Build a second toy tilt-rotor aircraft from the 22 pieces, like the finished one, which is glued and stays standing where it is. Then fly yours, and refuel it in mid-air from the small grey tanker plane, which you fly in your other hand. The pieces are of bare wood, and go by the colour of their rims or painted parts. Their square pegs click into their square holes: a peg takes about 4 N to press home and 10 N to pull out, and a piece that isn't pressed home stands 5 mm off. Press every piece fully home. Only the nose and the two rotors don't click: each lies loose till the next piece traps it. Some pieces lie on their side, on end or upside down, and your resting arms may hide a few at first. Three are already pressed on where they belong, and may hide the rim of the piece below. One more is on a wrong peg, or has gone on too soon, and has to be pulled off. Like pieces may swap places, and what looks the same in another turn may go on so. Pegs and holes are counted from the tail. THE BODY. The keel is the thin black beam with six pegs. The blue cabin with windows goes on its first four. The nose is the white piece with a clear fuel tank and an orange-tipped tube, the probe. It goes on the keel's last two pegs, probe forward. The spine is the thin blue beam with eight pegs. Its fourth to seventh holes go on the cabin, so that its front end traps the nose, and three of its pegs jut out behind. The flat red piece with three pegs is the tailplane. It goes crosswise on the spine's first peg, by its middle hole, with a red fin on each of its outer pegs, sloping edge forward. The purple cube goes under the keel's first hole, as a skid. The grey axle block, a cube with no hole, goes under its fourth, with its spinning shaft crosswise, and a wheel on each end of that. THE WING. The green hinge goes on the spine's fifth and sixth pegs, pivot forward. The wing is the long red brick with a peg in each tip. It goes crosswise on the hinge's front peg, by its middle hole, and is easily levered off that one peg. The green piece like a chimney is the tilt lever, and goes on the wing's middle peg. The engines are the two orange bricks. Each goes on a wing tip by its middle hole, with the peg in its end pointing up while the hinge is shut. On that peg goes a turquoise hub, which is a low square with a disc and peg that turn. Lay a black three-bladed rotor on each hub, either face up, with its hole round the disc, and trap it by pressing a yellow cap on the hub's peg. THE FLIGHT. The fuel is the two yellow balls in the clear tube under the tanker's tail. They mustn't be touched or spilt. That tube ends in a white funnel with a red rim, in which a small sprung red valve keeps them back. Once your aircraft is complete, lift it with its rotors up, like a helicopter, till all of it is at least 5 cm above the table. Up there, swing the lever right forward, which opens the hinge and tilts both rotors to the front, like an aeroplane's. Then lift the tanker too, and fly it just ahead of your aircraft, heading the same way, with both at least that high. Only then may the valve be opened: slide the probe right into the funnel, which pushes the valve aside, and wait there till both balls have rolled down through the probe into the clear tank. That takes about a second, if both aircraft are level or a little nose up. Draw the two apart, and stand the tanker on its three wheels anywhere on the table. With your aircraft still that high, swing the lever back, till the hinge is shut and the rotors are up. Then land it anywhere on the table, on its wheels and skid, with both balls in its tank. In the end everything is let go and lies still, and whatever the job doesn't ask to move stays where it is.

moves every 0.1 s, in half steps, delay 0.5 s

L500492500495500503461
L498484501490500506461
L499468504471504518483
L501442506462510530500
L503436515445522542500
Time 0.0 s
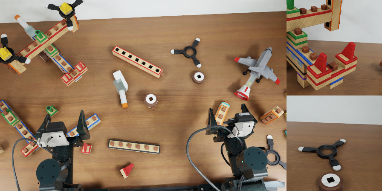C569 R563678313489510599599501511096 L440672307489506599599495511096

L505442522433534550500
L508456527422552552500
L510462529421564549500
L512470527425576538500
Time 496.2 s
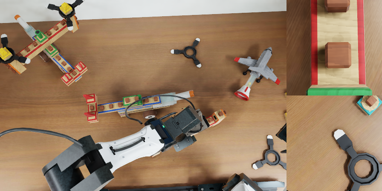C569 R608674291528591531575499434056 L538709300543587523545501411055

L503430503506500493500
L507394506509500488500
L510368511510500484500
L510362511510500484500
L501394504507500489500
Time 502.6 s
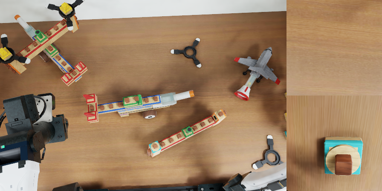C569 R636710301500600500509500400056 L434675300493591541599500516055

R481536493
R484526496498498501500
R488518499500498500500
R486512497
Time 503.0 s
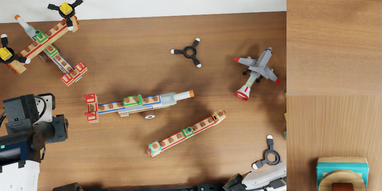C569 R636720301499600499509500400056 L434675300493591541599500516055

R483510494
R481510492
R481510492
R479510493
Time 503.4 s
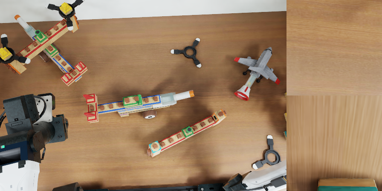C569 R637723301501600501509501400056 L434675300493591541599500516055

R485508494
R490504498
R494500501
R496500501
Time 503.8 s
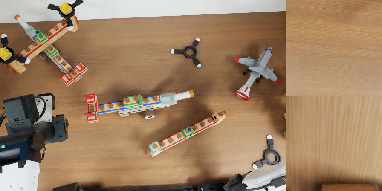C569 R637723301501600501509501400056 L434675300493591541599500516055

R496500501
hold
hold
R496500501
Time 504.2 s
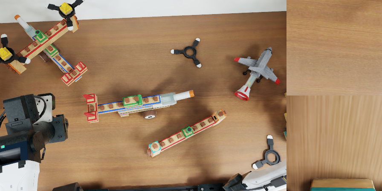C569 R635724300499600500509500400056 L434675300493591541599500516055

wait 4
R498500500500500502460
R498500500500500500460
R501500496500502500466
R501500496500502500470
R501500496500502500470
R501500496500502500470
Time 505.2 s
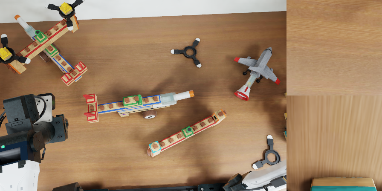C569 R635724301500600500510500400045 L434675300493591541599500516055

R501500496
hold
hold
hold
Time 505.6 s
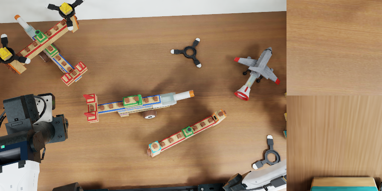C569 R634724301499600500510500400031 L434675300493591541599500516055

R509486506503500497490
R514472510505500495490
R517442516506500491490
R523412524509498488490
R509402541511486488490
R493404554509476488490
R465422562506458491490
R453432567506444491490
R442432573509430490490
R433428577511420488490
R421428574513412489490
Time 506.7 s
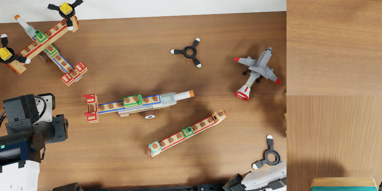C569 R631714301498600498513499401031 L434675300493591541599500516055

R416430569512408491490
R411432557512406491490
R408434550512404493490
R406434542512404493490
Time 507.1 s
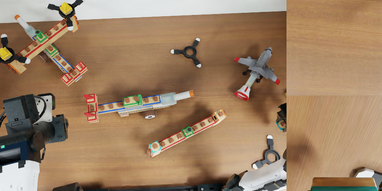C569 R619709308496600496539498408031 L434675300493591541599500516055

R404436533512402493490
R402436524514402495490
R402436516514400495490
R410442508513406497490
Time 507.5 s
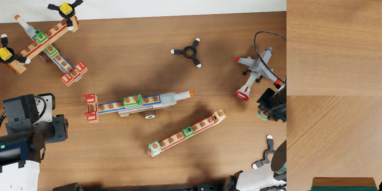C569 R599701316498600497581500441031 L434675300493591541599500516055

R418448501513410497490
R437460497509424498490
R450472492507434497490
R472504487500452498490
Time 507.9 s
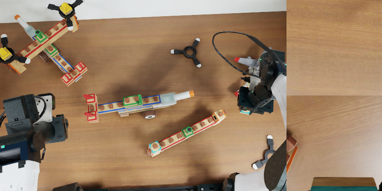C569 R583695317499600496598501482031 L434675300493591541599500516055

R486528482497464497490
R494536490499478498490
R496528509504484499490
R497512522510490500490
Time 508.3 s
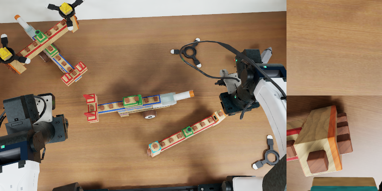C569 R568690314500600498596501529031 L434675300493591541599500516055

R498502526511492498490
R497496520508494500490
R498494516506494499490
R497494512504494499490
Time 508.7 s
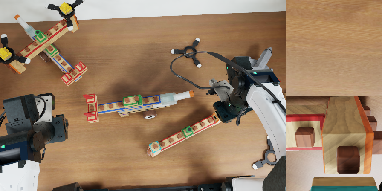C569 R566695311500600494592502540031 L434675300493591541599500516055

R497494512504494499490
R497494512504494499490
R497494512504494499490
R499494512504496499490
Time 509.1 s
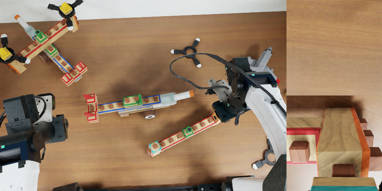C569 R566697312500600497591501541031 L434675300493591541599500516055

R500494510
R500494510
R498494508
R500494508
R500494508
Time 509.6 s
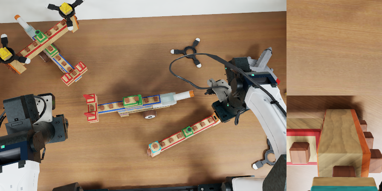C569 R566697313500600498590500543031 L434675300493591541599500516055

R500494508
R499496506
hold
hold
hold
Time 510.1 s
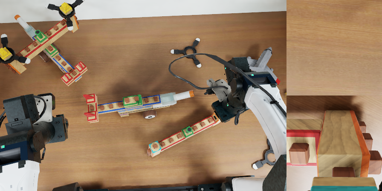C569 R566697313501600499590500544031 L434675300493591541599500516055

R502500500
R502498499502502500490
R501502496500500502490
R500508492
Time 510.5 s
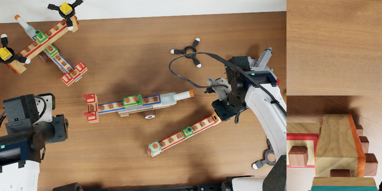C569 R566696314501600500590499544031 L434675300493591541599500516055

R499508496
R498508500501500502490
R499508496
R500508492
R501508488
R501508488
R501508488
R501508488
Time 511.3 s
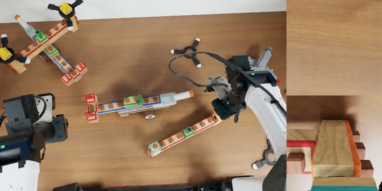C569 R566696316501600502590498544031 L434675300493591541599500516055

R500508490
R500504492
R499500496
hold
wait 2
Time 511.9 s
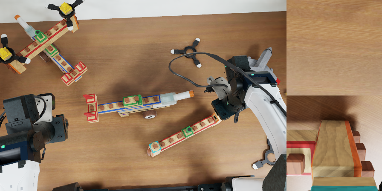C569 R566697315501600501590499544031 L434675300493591541599500516055

R499492504
R502488509504500501490
R502494500500500500490
R502500490496502501490
R501500494
R500500502500502502490
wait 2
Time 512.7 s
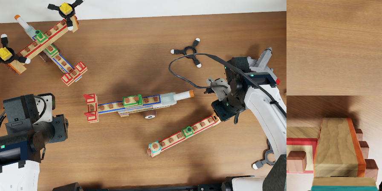C569 R566697314501600501589499545031 L434675300493591541599500516055

hold
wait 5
R500504500
R500510500496500499490
R500514498492500498490
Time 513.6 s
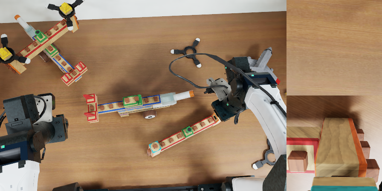C569 R566697314500600501590500544031 L434675300493591541599501516055

R501518496490500500490
R500514498494500499490
R501506502
R500504500
R500504500
R500504500
R500504500
R500504500
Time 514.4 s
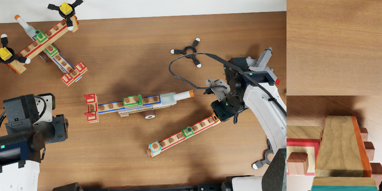C569 R566699314500600497590502544031 L434675300493591541599501516055

R500504500
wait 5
R502506492
R504510484
R502518482498500500490
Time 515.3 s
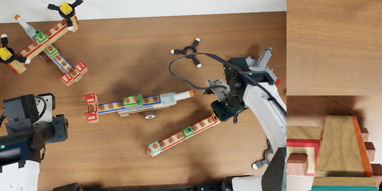C569 R566699314500600497590502544031 L434675300493591541599501516055

R503522478
R503522480
R502524482
R504524474
R505524468496502501490
R500526484492500500490
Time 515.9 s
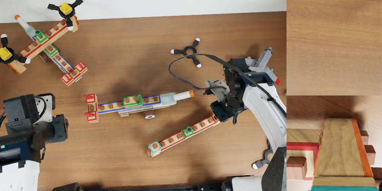C569 R566700314500600498590501544031 L434675300493591541599501516055

R492526500488496499490
R498524489486498499490
R506520473488502497490
R505518481496502499490
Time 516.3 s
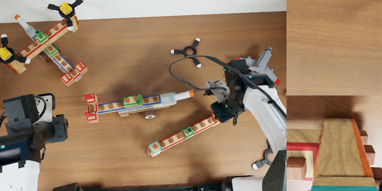C569 R566700313500600500590500544031 L434675300493591541599501516055

R502512490502500500490
R501506496
R500502500504500501490
hold
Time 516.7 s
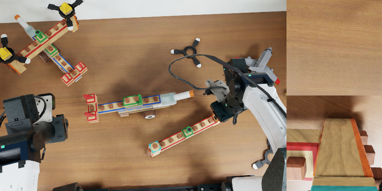C569 R566700314500600498590501544031 L434675300493591541599501516055

hold
hold
hold
hold
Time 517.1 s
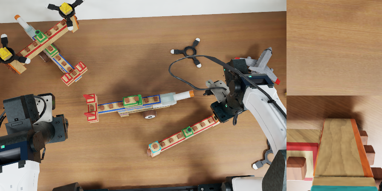C569 R566700314500600499590501544031 L434675300493591541599501516055

hold
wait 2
R502502499500500500526
R502502499500500500526
R502502499500500500521
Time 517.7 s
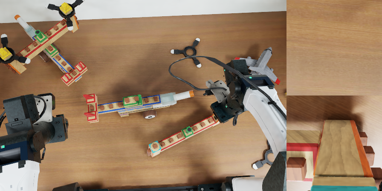C569 R566700314500600500590500544031 L434675300493591541599501516055

R501498496
hold
hold
R501482506502500500500
R501466515506500501500
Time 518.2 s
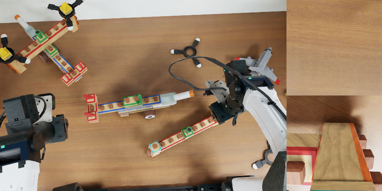C569 R566701314500600501590500544055 L434675300493591541599501516055

R500434527512500501500
R497402540518500502500
R497406528514500501500
R497424512508500500500
R498454500502500500500
R499470498502500500500
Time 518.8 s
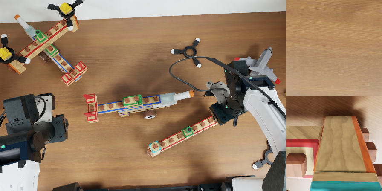C569 R566699313500600499590501543055 L434675300493591541599501516055

R499476506
R498478510506500499500
R497478514508500500500
R497478514508500500500
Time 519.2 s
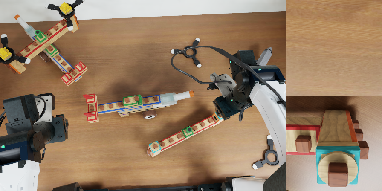C569 R566688314500600499590501543055 L434675300493591541599501516055

R497478514508500500500
R497478514508500500500
R497482512508500500500
R499490506
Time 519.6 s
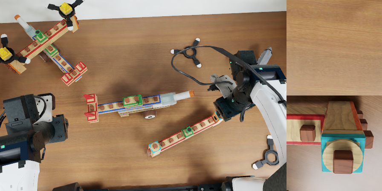C569 R566688312500600497590502543055 L434675300493591541599501516055

R500494502
hold
hold
hold
hold
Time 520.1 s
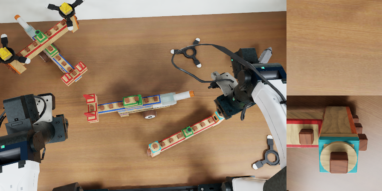C569 R566686314500600500590500543055 L434675300493591541599501516055

R501490506502500500500
R502480511504500501500
R514484503502508500500
R527496492496514501500
R554514480492532500527
R573526478492546500527
R590540466492562500512
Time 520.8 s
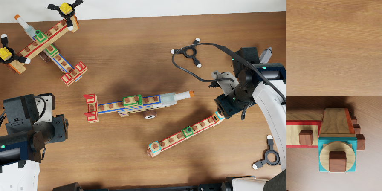C569 R566684315500600502590500543055 L434675300493591541599501516055

R597554455491572502500
R599560445491578502500
R594560440493580503500
R586560430493582503500
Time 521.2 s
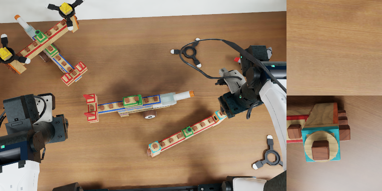C569 R572683314500600501594500533076 L434675300493591541599501516055

R581560425493584504500
R571560416493584504500
R564560410495584505500
R550556409495580505500
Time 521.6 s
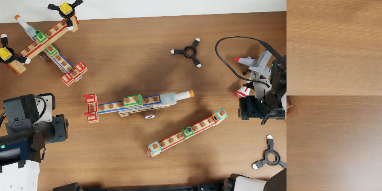C569 R589689309500600500600500494081 L434675300493591541599501516055

R541554411495578505500
R528548424497566505500
R518542434497558505500
R507534452499542504500
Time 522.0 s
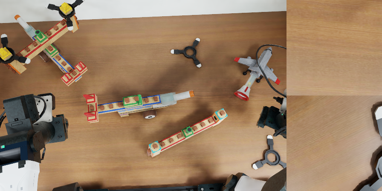C569 R606698296500600500583500445081 L434675300493591541599501516055

R500528463499532504500
R495522476499520504500
R491520486499514504500
R488518489499508506500
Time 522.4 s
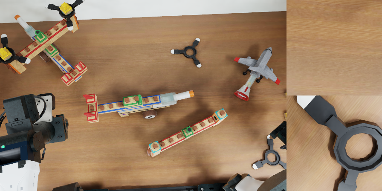C569 R614703285501600500559499419081 L434675300493591541599501516055

R486518489499506506500
R486518489499504506500
R486518489499502506500
R486518489499502506500
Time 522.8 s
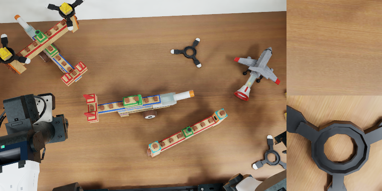C569 R616704281502600500546500411081 L434675300493591541599501516055

R490514491
R493508496
R496504499
hold
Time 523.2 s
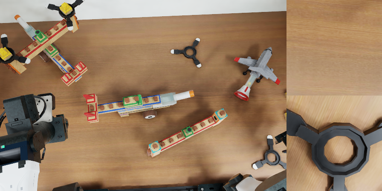C569 R616705281502600501544500410081 L434675300493591541599501516055

hold
hold
R493514496497500503500
R487526493494498507500
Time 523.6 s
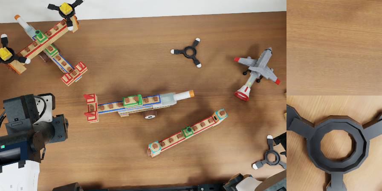C569 R615706280500600500543500410082 L434675300493591541599501516055

R482546490492500508500
R482562490492500508500
R485560492494500507500
R493552496495500503500
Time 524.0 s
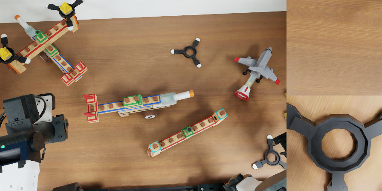C569 R615707280500600500543500410082 L434675300493591541599501516055

R498542501
R498538500
R498532500498500501500
R498530500
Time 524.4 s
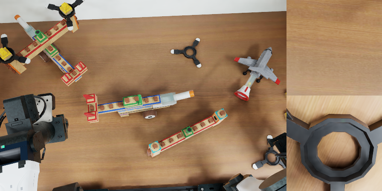C569 R613715278497600498543500410082 L434675300493591541599501516055

R501520502498500500500
R505512505499498498500
R503506505
R500506500
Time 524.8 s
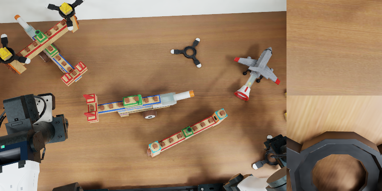C569 R614721279498600499542500409082 L434675300493591541599501516055

R496506499
R496506499
R496506499
R496506499
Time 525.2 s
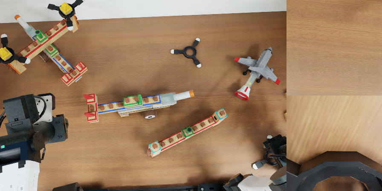C569 R615723280500600501542500409082 L434675300493591541599501516055

R496504499
hold
hold
R500500498500500500460
R500500498500500500460
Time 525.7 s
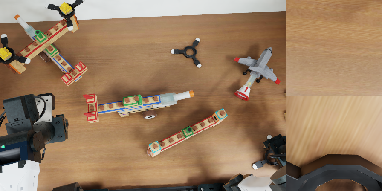C569 R615724280500600500542500409082 L434675300493591541599501516055

R500500498500500500460
R500500498500500500460
R500500498500500500460
R500500498500500500460
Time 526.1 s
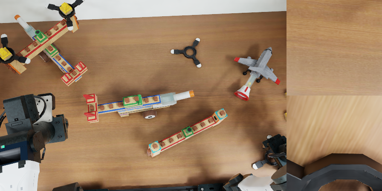C569 R615724280499600500543500410060 L434675300493591541599501516055

hold
hold
hold
hold
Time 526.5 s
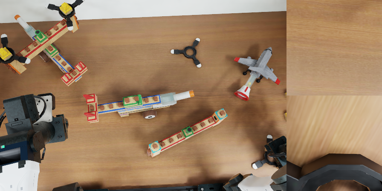C569 R615724280499600500543500410055 L434675300493591541599501516055

R511484507503500497490
R520470513506500491490
R524438520509498490490
R532410530510498486490
R519404552510484486490
R497414565506472491490
R470428575503462495490
R464434582505458495490
R450430597508450494490
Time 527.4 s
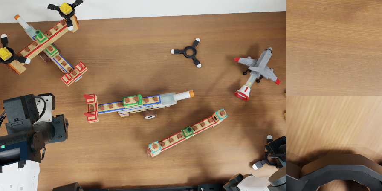C569 R614719280499600499543500410055 L434675300493591541599501516055

R436426606510442492490
R418424604510438492490
R404424594510438494490
R395424578509438496490
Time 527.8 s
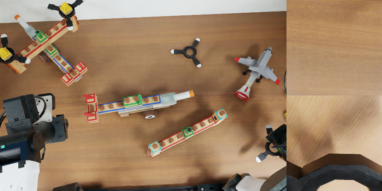C569 R609709290498600499560500420055 L434675300493591541599501516055

R389426568509438496490
R394434549507444497490
R401440536507448497490
R422458519503460497490
